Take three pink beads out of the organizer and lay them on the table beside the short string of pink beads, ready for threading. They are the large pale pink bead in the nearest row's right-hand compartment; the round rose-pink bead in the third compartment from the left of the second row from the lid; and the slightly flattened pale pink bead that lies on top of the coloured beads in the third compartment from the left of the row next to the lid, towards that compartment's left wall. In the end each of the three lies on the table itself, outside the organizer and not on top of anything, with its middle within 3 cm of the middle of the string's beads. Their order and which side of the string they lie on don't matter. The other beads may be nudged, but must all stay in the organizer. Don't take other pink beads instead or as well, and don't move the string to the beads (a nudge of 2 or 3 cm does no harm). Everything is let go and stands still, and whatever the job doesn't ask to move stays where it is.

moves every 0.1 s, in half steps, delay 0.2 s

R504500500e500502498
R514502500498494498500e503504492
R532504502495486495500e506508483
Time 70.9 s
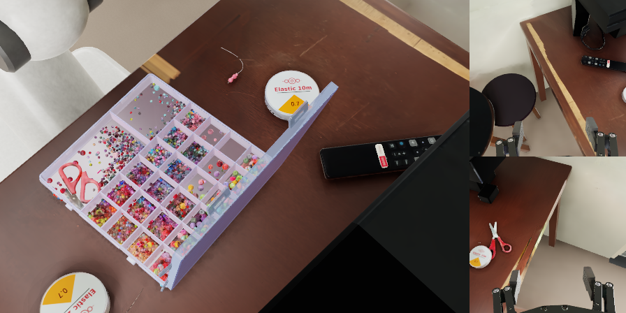C563 R414569240575560473467499406071e338563325 L557568401537558428410502455070e463562467

R546506502491480493500e507512473
R562508503489474491500e510516465
R574508505487468490500e513518455
R585506512485464488500e518518448
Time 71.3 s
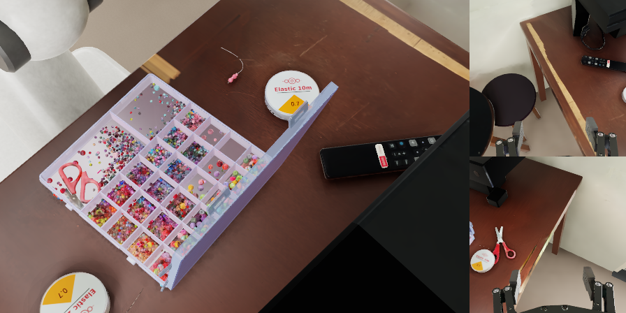C563 R423570241581555480480494402071e339565321 L557568401537558428410502455070e463562467

R594506519482460486500e521518444
R600506526480456485500e523516440
R601508534477454487500e526514435
R601508544475450487500e528510431
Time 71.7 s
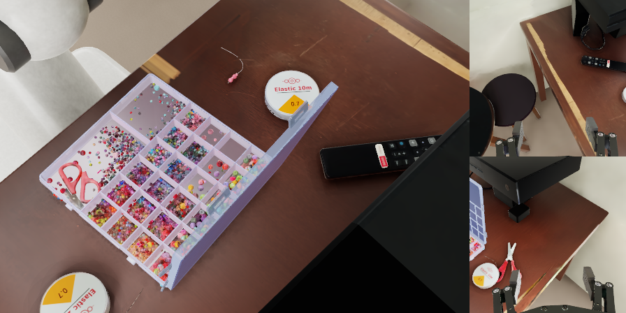C563 R441572245589546498507483402071e343568311 L557568401537558428410502455070e463562467

R598510552474448485500e531504429
R590514559471446486500e531498429
R579520564471448486500e531494429
R567524566471448488500e530488431
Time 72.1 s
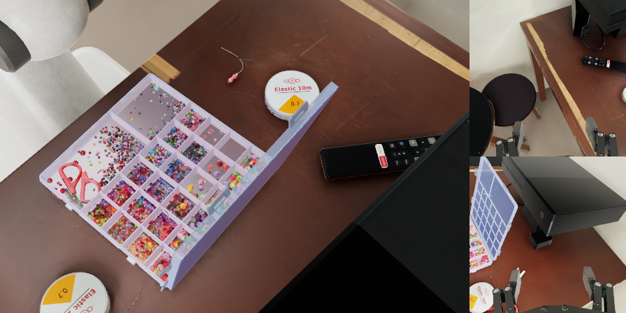C563 R458574254590539520535465413071e348569299 L557568401537558428410502455070e463562467

R552530567471448490500e530482431
R537536565471448490500e530476433
R521542561473448493500e528472439
R504548553474450495500e525468443
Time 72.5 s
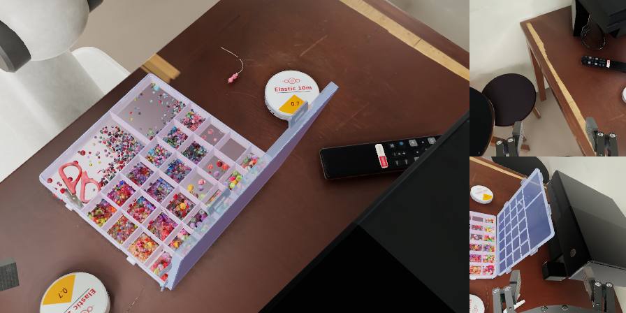C563 R471581271579539548561444444071e354566285 L557568401537558428410502455070e463562467

R489550543474454495500e520464448
R476554533476458497500e517462456
R467554524480460500500e515462459
R460550515482464500500e512464465
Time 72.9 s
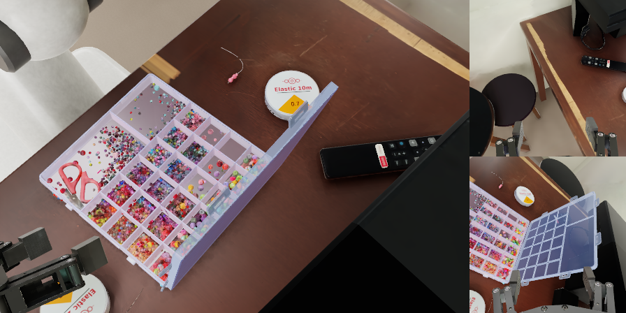C563 R469592281561545565572434478071e358560275 L557568401537558428410502455070e463562467

R453546506482468500500e510464471
R451542502486470502500e507466477
R452536496488476503500e506470481
R457528493490480501500e502474484
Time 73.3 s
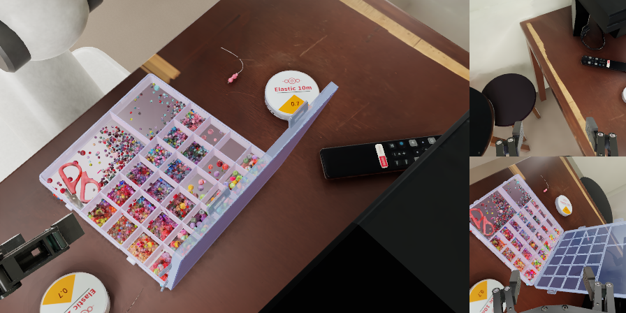C563 R460602285544553572574433504071e360553269 L557568401537558428410502455070e463562467

R463522491494484501500e501478488
R473518493496490502500e501484492
R483510494496494502500e500490496
R493504495e500494498
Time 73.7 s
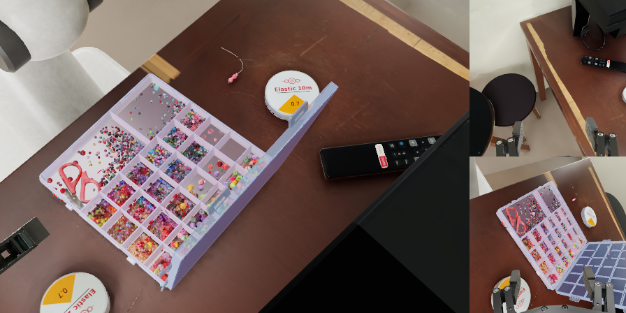C563 R453606284535557574573434515071e361549267 L557568401537558428410502455070e463562467

R497502496
hold
hold
hold
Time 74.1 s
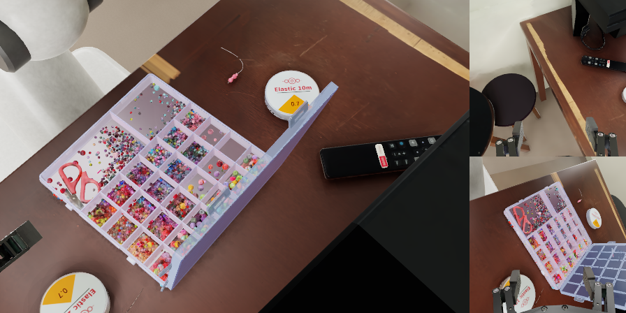C563 R452607284534557574573434517071e361548266 L557568401537558428410502455070e463562467

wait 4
R503500504e502502500
R510504513500496498500e506506499
R523508529498492496500e517514496
R535508546497488494500e527522493
R547506562497482492500e537528490
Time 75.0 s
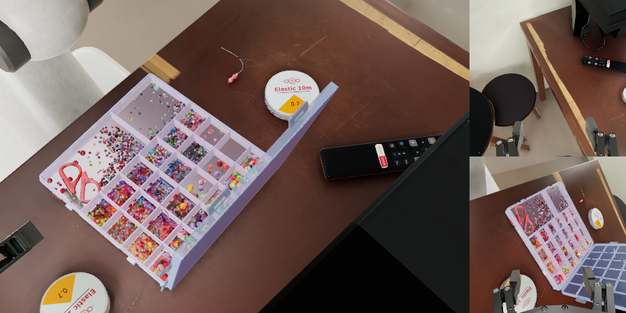C563 R453609286533558574573434519071e363550266 L557568401537558428410502455070e463562467

R553508575495476489500e550530488
R562504586492472485500e560530483
R567500597490468483500e571526482
R566498605486462480500e583522480
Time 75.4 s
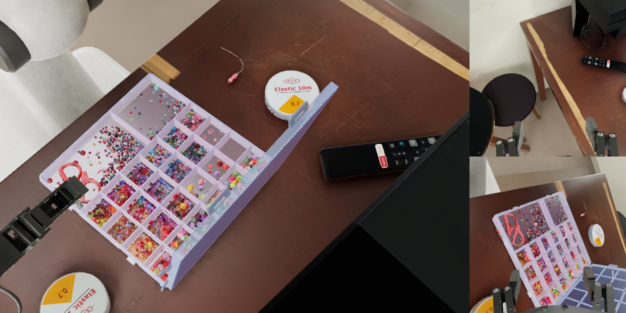C563 R462612299525560576565432533071e371554264 L557568401537558428410502455070e463562467

R563496608481458478500e595512477
R557494610477454475500e604500476
R547494608475450473500e610488477
R536496601471446470500e615474480
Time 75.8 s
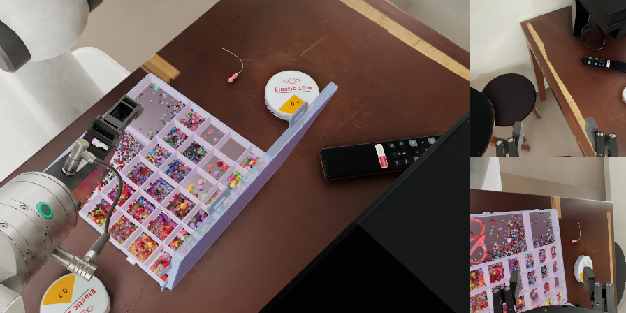C563 R473614319513568572543431557071e388556260 L557568401537558428410502455070e463562467

R521500591467444470500e615460484
R509506578465442470500e614446490
R497514560463440469500e611432495
R488522537463440471500e605422501
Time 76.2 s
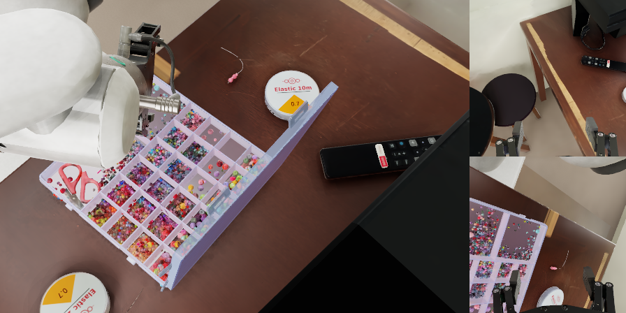C563 R477616335503579561509439579071e407551257 L557568401537558428410502455070e463562467

R480526516463440473500e596414510
R474528495462442477500e587410516
R471528476462444481500e578408523
R473528460463448486500e565410528
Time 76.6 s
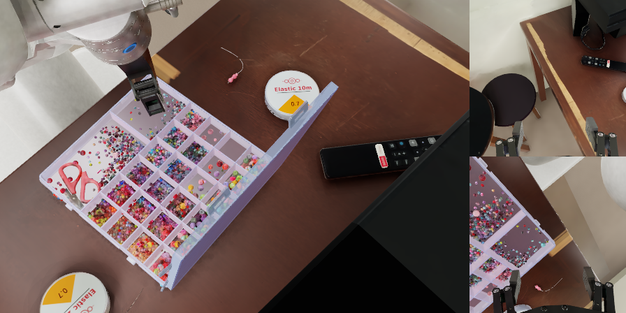C563 R473623340499594535460467586071e428535258 L557568401537558428410502455070e463562467

R472524450467454488500e555416531
R474518445471460492500e543424529
R477512443474464495500e533434528
R484508450478472497500e525446525
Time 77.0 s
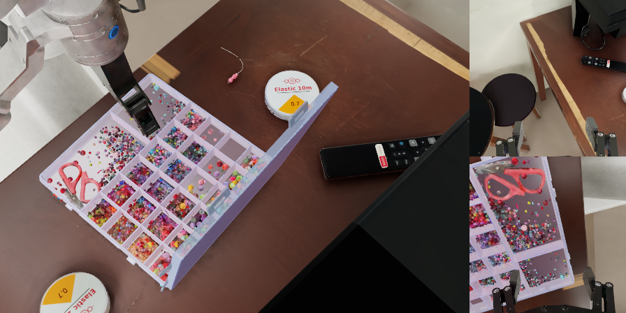C563 R468628332499599515435488575071e438521262 L557568401537558428410502455070e463562467

R484504462484480498500e518460520
R492502481492488499500e510476513
R495500495e505490507
hold
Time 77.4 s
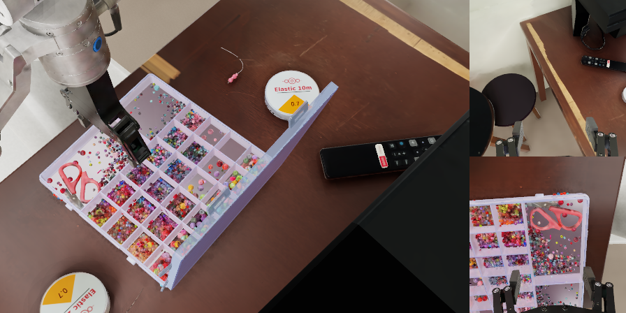C563 R465630322500600501423499564071e442511266 L557568401537558428410502455070e463562467

hold
R498500504
R498500504
hold
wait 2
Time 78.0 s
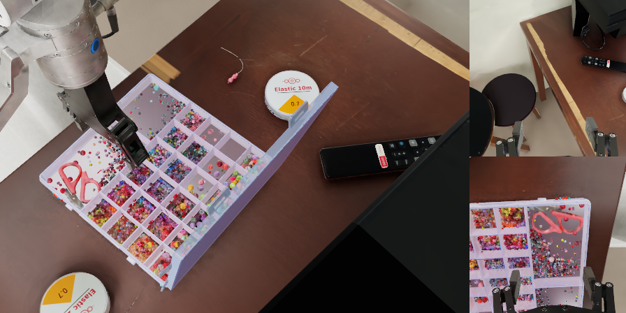C563 R465630322500600500422500563071e443510267 L557568401537558428410502455070e463562467

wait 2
R500506502500500500460
R502512502500498500460
R502514502500500500460
R502512502500502500469e499526494
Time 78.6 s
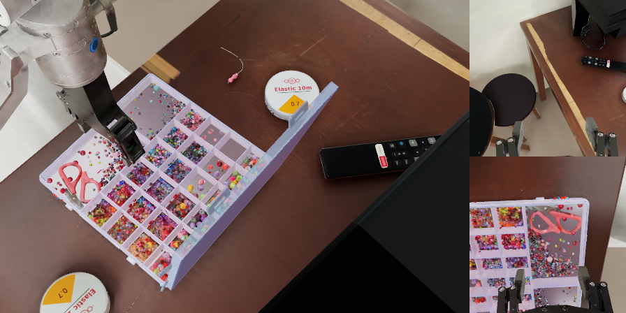C563 R465630322500600501422499562051e443511267 L557568401537558428410502455070e463562467

R502512500500500500481e497528492
R502514500500500500491
R502518498
R502520498
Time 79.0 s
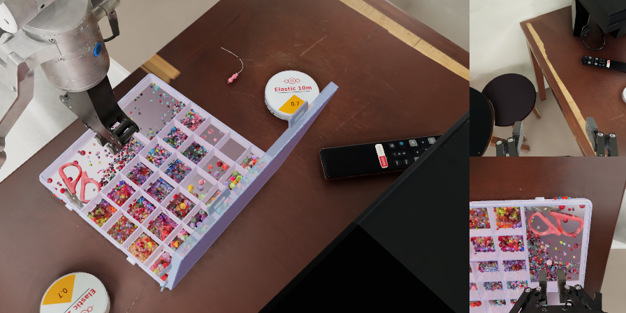C563 R465633323500600501421499562010e444514266 L557568401537558428410502455070e463562467

R500522498
R502524498e497532494
R502520498e495532493
R500516500
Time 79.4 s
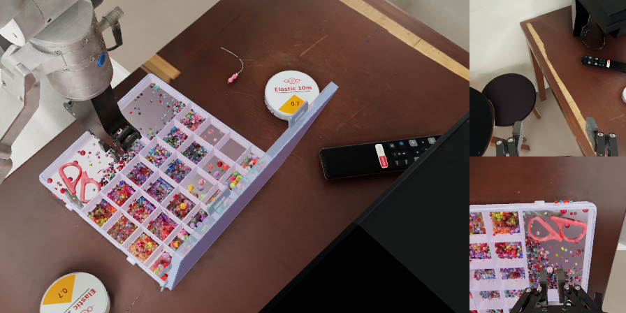C563 R465636323500600500421500561010e444517266 L557568401537558428410502455070e463562467

R500510498
R502508498
R502506496500502500490
R502504496500502500490
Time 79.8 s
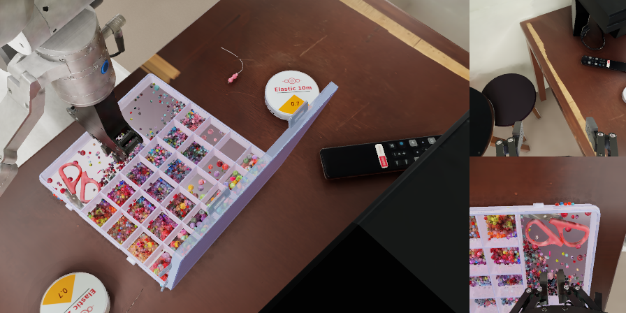C563 R465639323500600501421499561009e444521266 L557568401537558428410502455070e463562467

R502504496500502500495
R502504496498502500495
R502504496498502500495
R502496496
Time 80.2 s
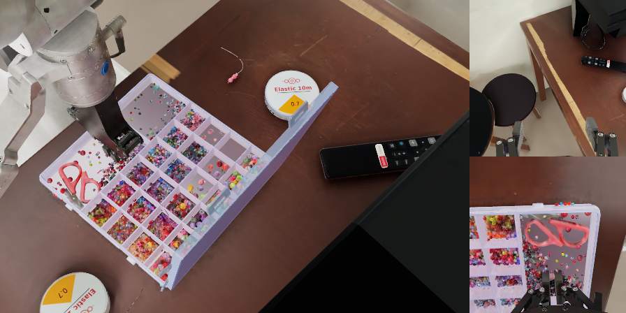C563 R465639323500600501421499562005e444521266 L557568401537558428410502455070e463562467

R502490496
R516464504507500495495e478482485
R530440516513500490495e466468478
R523458507509502491495
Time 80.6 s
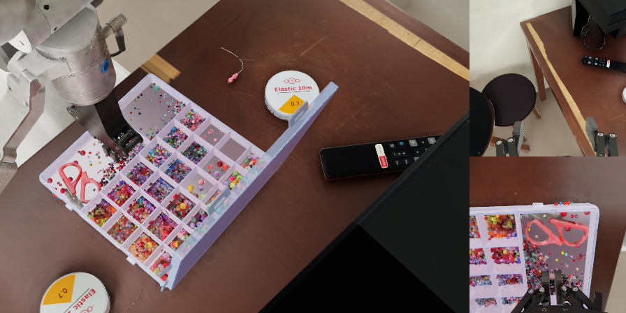C563 R465637323500600501421499562005e443520266 L557568401537558428410502455070e463562467

R512484497
hold
hold
hold
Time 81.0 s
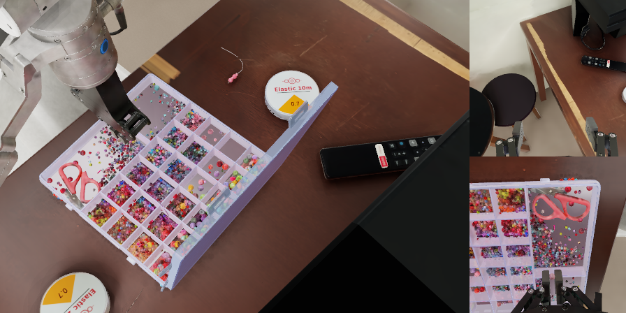C563 R468631325504600506421500562005e440517263 L557568401537558428410502455070e463562467

R512502501e507504505
R539506507496500500495e528512517
R578510520494498499495e552522536
R604510543e568532555
R615506564e574538567
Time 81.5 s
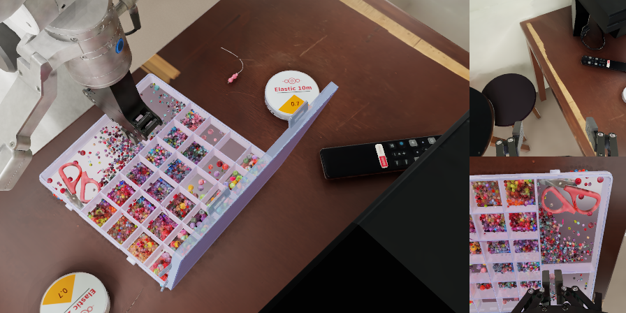C563 R476632326504600504421501562005e445519267 L557568401537558428410502455070e463562467

R611500582e572540575
R596494590502500500495e561538576
R570492585506502501495e547530564
R541494559e527520542
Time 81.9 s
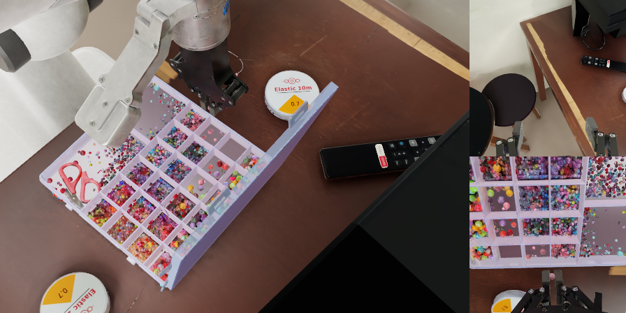C563 R495632337505600503421502562005e455524277 L557568401537558428410502455070e463562467

R515498526e512510520
R503500508
hold
hold
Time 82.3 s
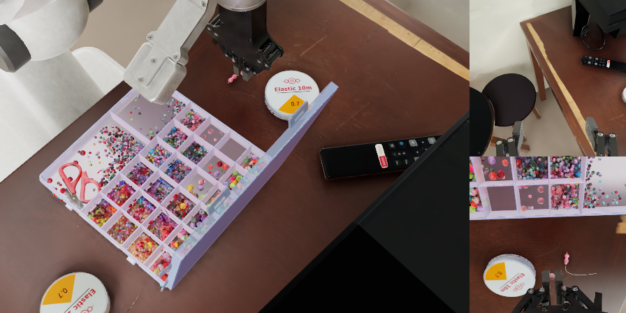C563 R503631346505600506422500562005e461528285 L557568401537558428410502455070e463562467

hold
R500512502
R498524502
R498526502
R498526502
R500526502e507504511
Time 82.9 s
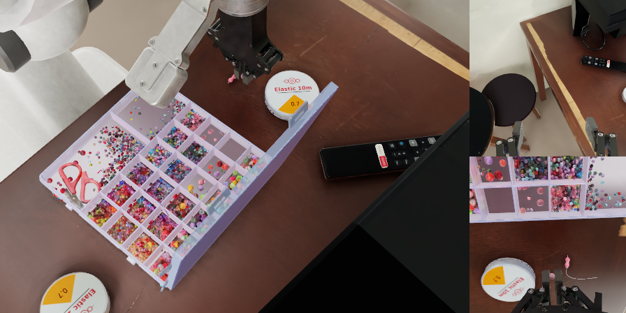C563 R503634347504600506422500562005e461529286 L557568401537558428410502455070e463562467

R498518500e505500509
R500512498
R502512498
R502512500
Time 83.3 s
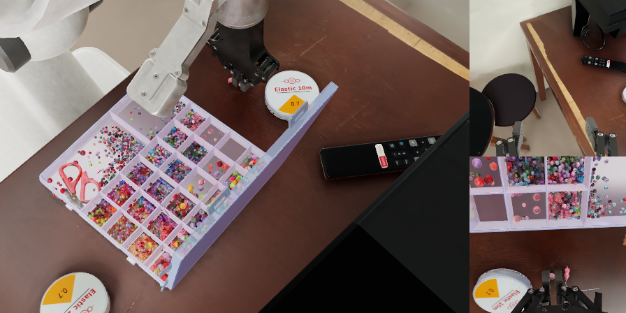C563 R502637347504600506422500562005e462531287 L557568401537558428410502455070e463562467

R500508502
R500504502500500500514
R500502500500500500508
R502502500500500500505
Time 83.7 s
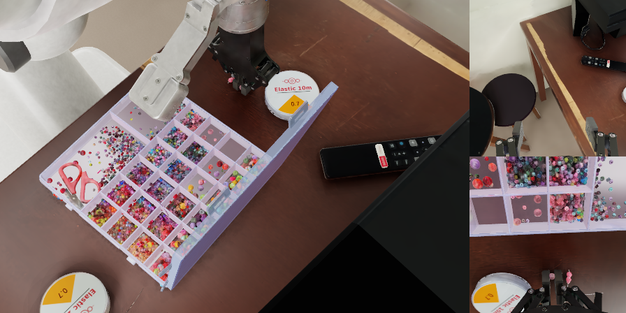C563 R502639347504600506422499562006e462531287 L557568401537558428410502455070e463562467

hold
hold
hold
R500500498
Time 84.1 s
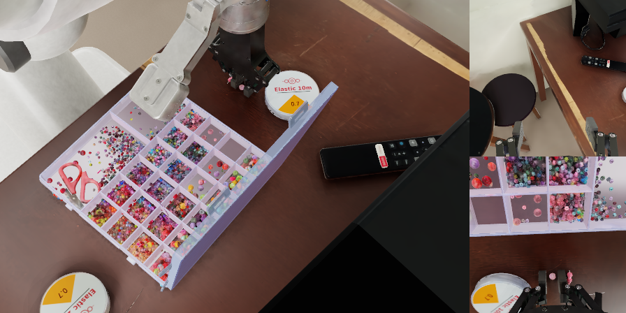C563 R503639347504600506422500562013e462531287 L557568401537558428410502455070e463562467

R500498500
R500490500
R500482500
R494460483491500505493
R490444467484500512493
R499460478489500507500
R505484495
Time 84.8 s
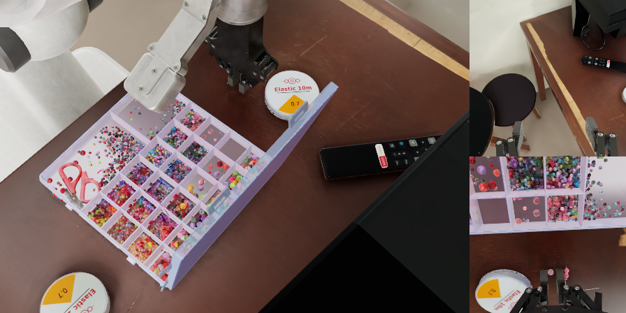C563 R501633344499600501422499562003e462528287 L557568401537558428410502455070e463562467

hold
hold
hold
hold
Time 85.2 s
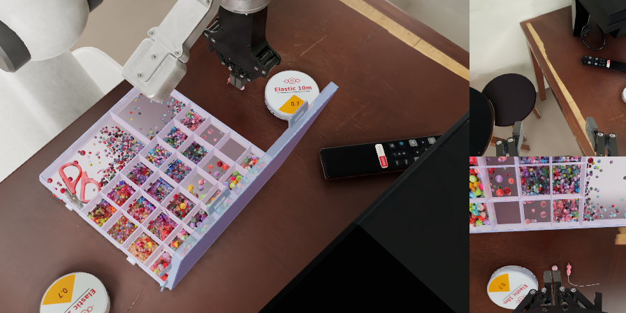C563 R501631343499600499422499563002e463524288 L557568401537558428410502455070e463562467

R494500483496498503500e500490500
R477504439487496510500e498470498
R462504385476496517500e496446498
R453494351469500520500e492432497
R455482354472504519500e490434497
R470480396480504512500e492452497
